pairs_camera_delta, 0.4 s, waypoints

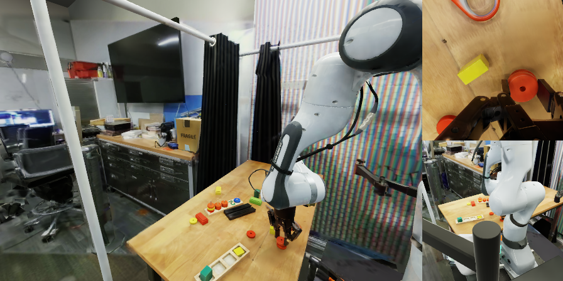R 276 385 666, 3 97 24, 48 20 -85, 35. Camera 563, -1 -97 -23

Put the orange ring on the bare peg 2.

position x=-80 y=-68 z=+105 rotation rx=-0.8 ry=+0.5 rz=+0.9 grip=-35
